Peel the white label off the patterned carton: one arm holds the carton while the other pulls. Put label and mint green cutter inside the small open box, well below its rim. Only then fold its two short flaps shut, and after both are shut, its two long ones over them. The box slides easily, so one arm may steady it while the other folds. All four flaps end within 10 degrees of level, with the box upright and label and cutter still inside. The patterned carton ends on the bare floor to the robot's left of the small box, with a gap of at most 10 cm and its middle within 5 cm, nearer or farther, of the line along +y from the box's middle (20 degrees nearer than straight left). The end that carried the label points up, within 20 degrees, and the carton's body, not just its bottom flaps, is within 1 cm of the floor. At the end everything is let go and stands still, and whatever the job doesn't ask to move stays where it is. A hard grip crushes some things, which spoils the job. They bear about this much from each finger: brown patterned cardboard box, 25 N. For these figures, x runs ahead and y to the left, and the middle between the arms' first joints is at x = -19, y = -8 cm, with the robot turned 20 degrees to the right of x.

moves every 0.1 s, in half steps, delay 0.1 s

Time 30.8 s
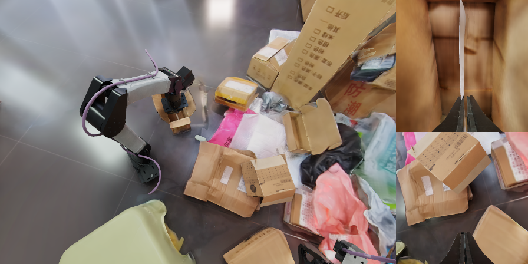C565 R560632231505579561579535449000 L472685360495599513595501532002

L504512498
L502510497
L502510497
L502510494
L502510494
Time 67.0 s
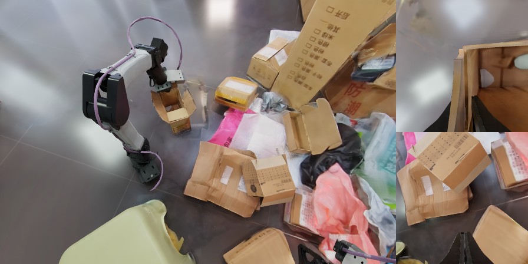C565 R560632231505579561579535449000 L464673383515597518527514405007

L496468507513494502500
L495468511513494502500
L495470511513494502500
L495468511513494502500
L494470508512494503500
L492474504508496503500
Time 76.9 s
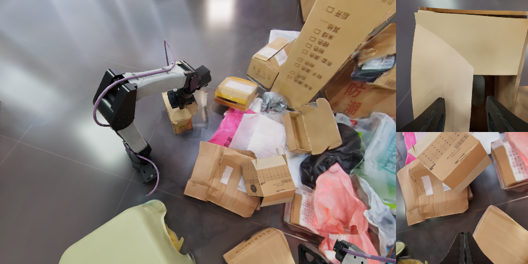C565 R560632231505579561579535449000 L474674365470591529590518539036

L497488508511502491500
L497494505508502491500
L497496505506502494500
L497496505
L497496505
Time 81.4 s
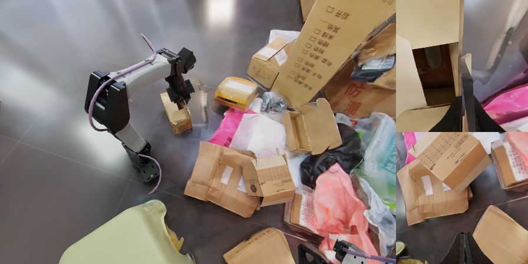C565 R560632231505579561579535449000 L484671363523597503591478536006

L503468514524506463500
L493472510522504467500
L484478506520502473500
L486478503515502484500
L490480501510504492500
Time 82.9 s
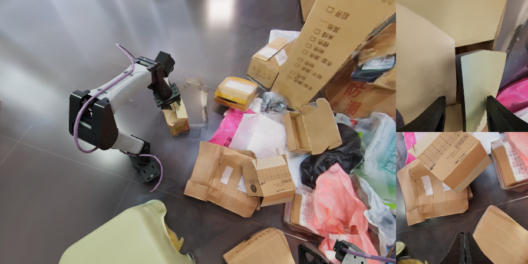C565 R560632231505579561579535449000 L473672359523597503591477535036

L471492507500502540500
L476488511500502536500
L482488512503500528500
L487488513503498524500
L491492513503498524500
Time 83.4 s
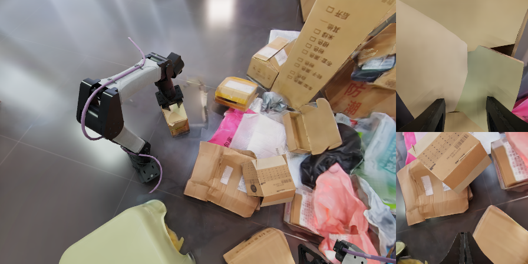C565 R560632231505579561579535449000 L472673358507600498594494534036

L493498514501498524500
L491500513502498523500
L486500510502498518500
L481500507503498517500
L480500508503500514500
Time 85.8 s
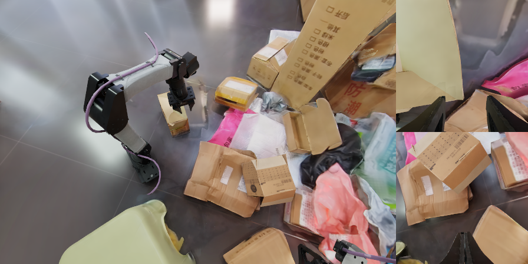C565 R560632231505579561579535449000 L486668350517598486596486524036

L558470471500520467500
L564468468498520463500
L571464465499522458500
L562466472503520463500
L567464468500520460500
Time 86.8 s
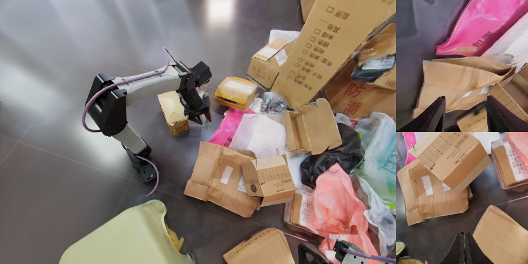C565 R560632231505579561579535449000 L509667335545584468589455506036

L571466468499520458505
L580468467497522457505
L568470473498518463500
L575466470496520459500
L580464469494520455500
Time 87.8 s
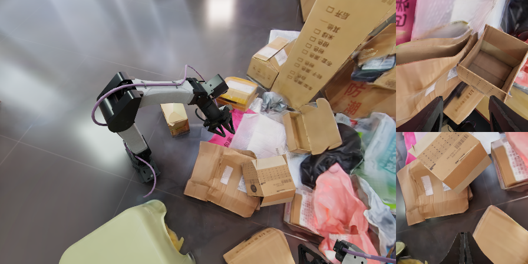C565 R560632231505579561579535449000 L531667320561559447567426495041

L581454468494520451500
L570456474497518457500
L574456468495520453500
L580450467494520451500
L571452473497518455500
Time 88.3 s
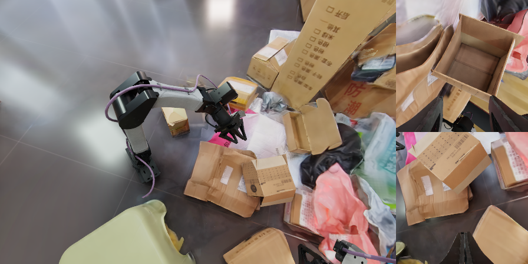C565 R560632231505579561579535449000 L544667312564543436551414494041

L570450470497518455500
L570444474498518453500
L571444473498518453500
L557444483500514460500
L553434489500512460500
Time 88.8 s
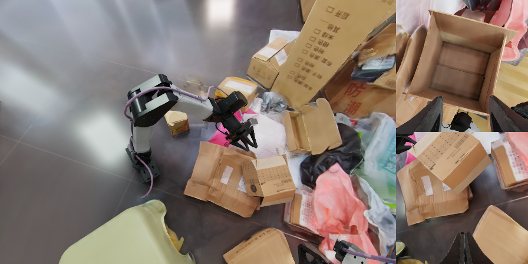C565 R560632231505579561579535449000 L551669306562532428541409495041

L550430493502510461500
L550434490502510461500
L545442489502510465500
L540444490502508468500
L539442495504508469500
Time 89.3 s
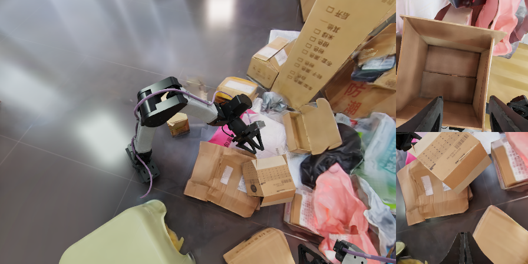C565 R560632231505579561579535449000 L556667304562523425532405497041

L537442495504508469500
L538444494504508469500
L532448495504506472500
L527450499505504474500
L523448501507504476500
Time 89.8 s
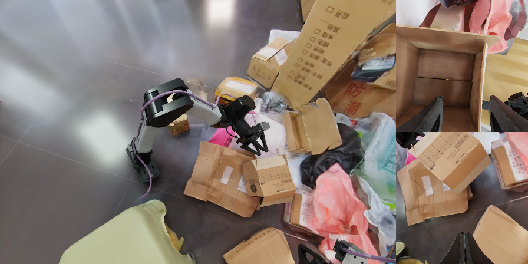C565 R560632231505579561579535449000 L559666302561519423527404497041

L521448504506502477500
L521450504506502477500
L518454505506502480500
L517460504505502482500
L509474501503502488500
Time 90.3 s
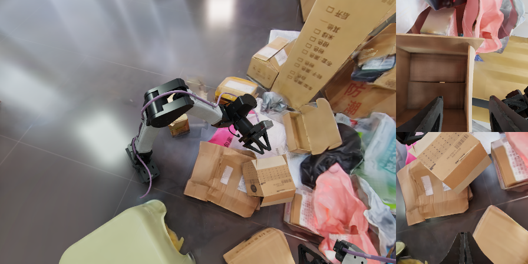C565 R560632231505579561579535449000 L562662303561516423520402496041

L503488499503500492500
hold
hold
hold
hold
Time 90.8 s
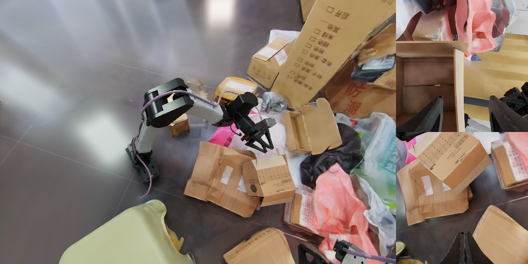C565 R560632231505579561579535449000 L562660303562514422516401495041

hold
L503504488500502500511
L508508474498506499511
L513510466498506499509
L517514463
L514512478
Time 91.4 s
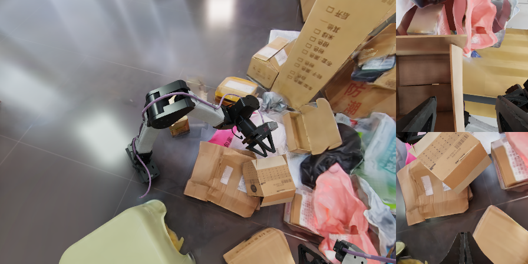C565 R560632231505579561579535449000 L563661297558513420515401494054

L517506485
L519502489
L519504489
L517506492
L518506495
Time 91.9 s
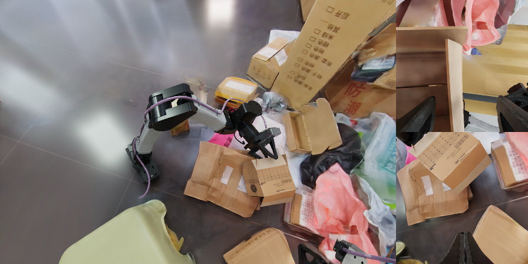C565 R560632231505579561579535449000 L564661292557513419514401494054

L518506495
L520506492
L518506491
L518506495
L516508501
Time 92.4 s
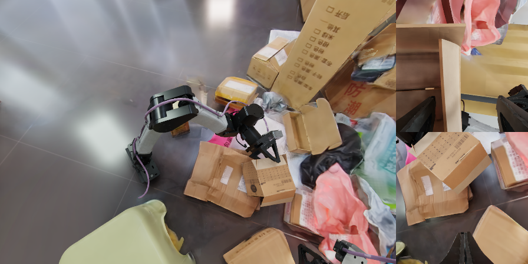C565 R560632231505579561579535449000 L565660290557513419514401494054

L514508504
L513508506
L510508507
L510508507
L511508505
L508506506
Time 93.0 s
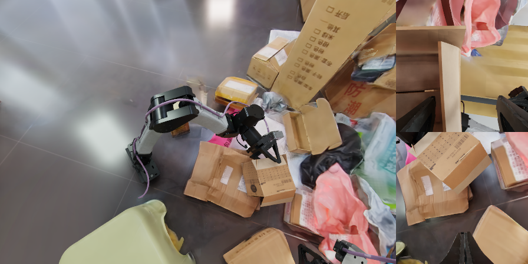C565 R560632231505579561579535449000 L566661290559513420515401495054

L507504504
L503500502
hold
hold
hold
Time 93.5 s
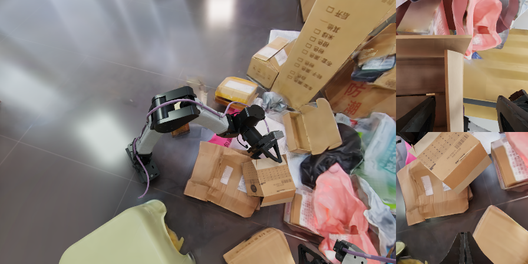C565 R560632231505579561579535449000 L567661290559514421516401495053

hold
L500500500501502498495
L500500500501502498495
L500500500500502500494
L497500501500502500494
L496502499500502500494
L496502499500502500494
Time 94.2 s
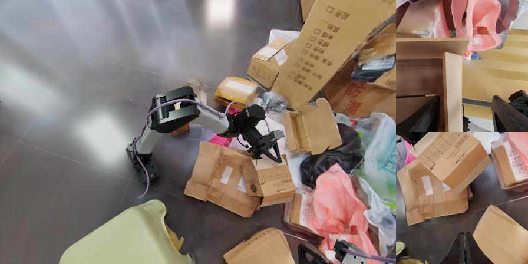C565 R560632231505579561579535449000 L567661290559513421515401495043

L497502498500502500494
L497502498500502500494
L497502498500502500494
L497502501500500500494
L497502501499500502494
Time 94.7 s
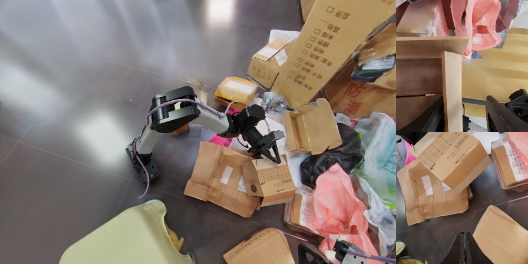C565 R560632231505579561579535449000 L567661290559513420515401494033

L498502499499500502494
L498502499499500502494
L498502499499500502494
L499502502499500502494
L500502500499500502494
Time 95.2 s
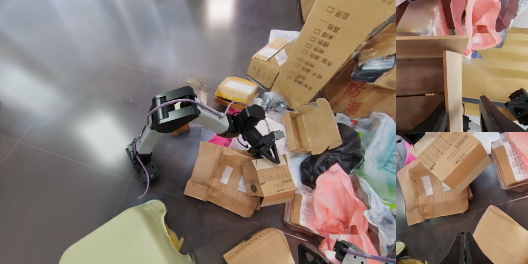C565 R560632231505579561579535449000 L567661290559513420515401494022

L500502500500500500494
L498502499499500502494
L500502500500500500494
hold
hold
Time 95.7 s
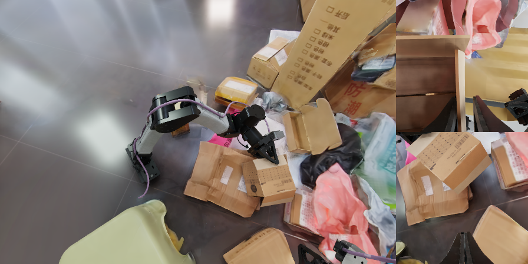C565 R560632231505579561579535449000 L567661290559513420515401495012

hold
hold
hold
L500500500500500500495
L499500502500500500495
hold
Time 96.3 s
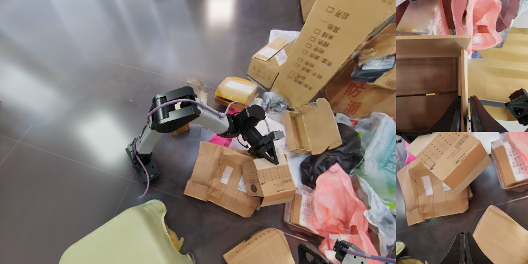C565 R560632231505579561579535449000 L567661290559513420515401495005

hold
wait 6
L498474499
L498446499
L495424504503498499500
L491400511506498499500
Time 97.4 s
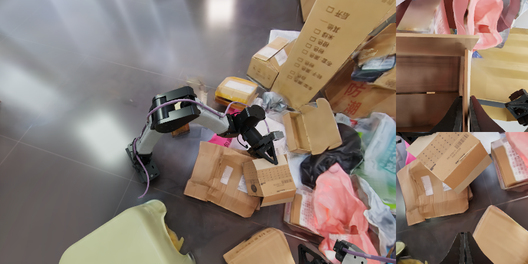C565 R560632231505579561579535449000 L566660290558515420519402495005

L476394532515494496500
L464402551522490496500
L451424566527486499500
L445442572532484502500
L445454569533482505500
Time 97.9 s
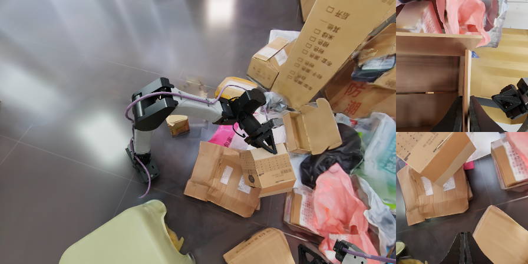C565 R560632231505579561579535449000 L559646300563524426518403484005

L440456568536482504500
L453464553528486504500
L451462552529488503500
L449460555531488504500
L440454566534486503500
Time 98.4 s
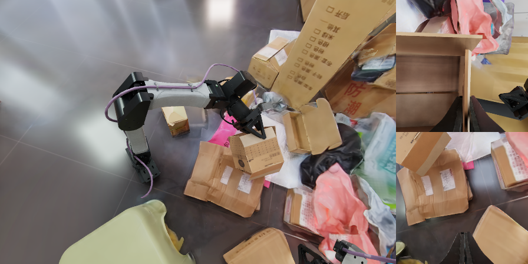C565 R560632231505579561579535449000 L550642311567537436524407471005

L449452555529488500500
L444452552531488501500
L441456552531488504500
L435454562533486505500
L445456550529488503500
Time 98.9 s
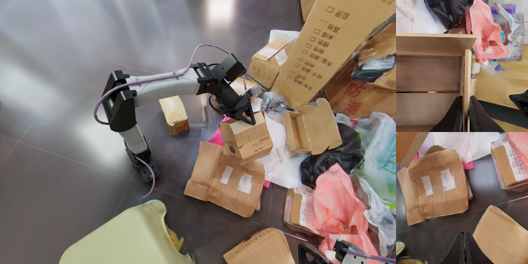C565 R560632231505579561579535449000 L541636323571548448528413459005

L442456548529490503500
L439456548531490504500
L433452561536486504500
L441456549529488503500
L439456546531490504500
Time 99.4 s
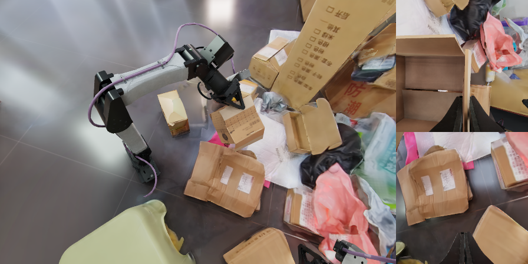C565 R560632231505579561579535449000 L534631334574555461533420449005

L435458548530490505500
L428456558533488508500
L438460543528490504500
L436462539527490506500
L430464540529490507500
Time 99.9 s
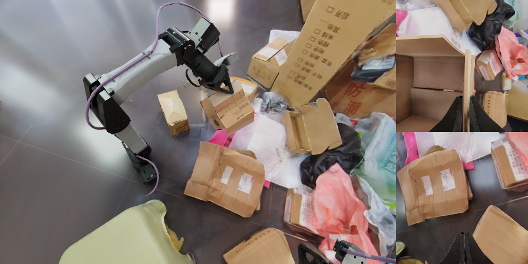C565 R560632231505579561579535449000 L525627344574562474539429441005

L423458555532488507500
L436462542527492506500
L434464538527492506500
L430468537528492509500
L420468548529490510500
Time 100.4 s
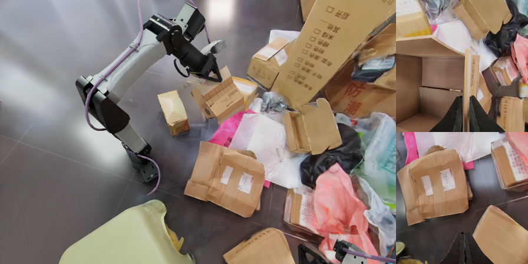C565 R560632231505579561579535449000 L513623356573568490546440434005

L434468535526492508500
L435470533526494508500
L431474536525494509500
L421472546527492510500
L436474535522494510500
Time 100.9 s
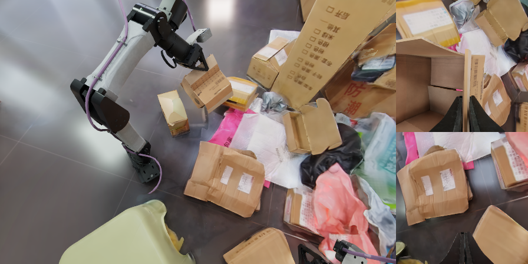C565 R560632231505579561579535449000 L502619366571570503552450431005

L438482531521496512500
L435490536520496513500
L425490548522492514500
L439492538518494512500
L438492536517496514500
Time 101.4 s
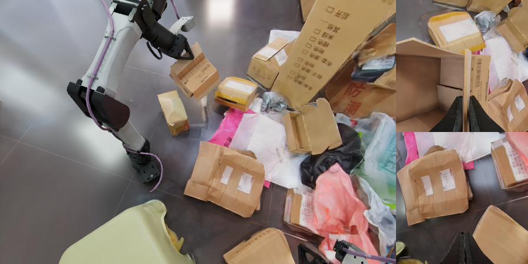C565 R560632231505579561579535449000 L491617376567572516558462428005

L435492536517496514500
L423490547519492515500
L438492536516494513500
L438496531516496513500
L435498533516496513500
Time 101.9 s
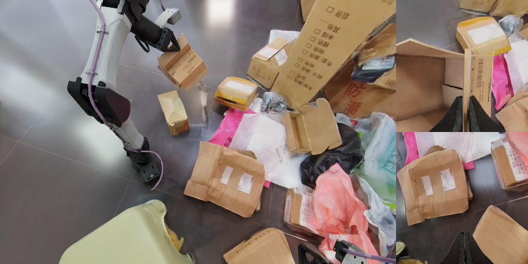C565 R560632231505579561579535449000 L478617386562574527564472428005

L424500543516494515500
L441498531513496513500
L442502529513498513500
L436504527513498516500
L422508537515496517500
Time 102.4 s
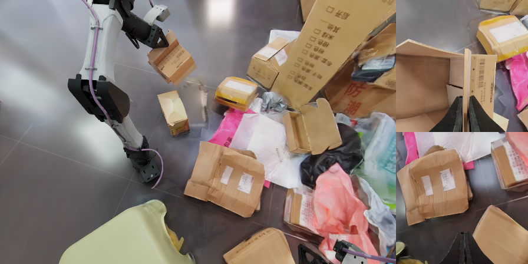C565 R560632231505579561579535449000 L466619394556575534568482429005

L417516541514498519500
L417518541514500519500
L419520540514500519500
L421522536513502520500
L421528532510502521500
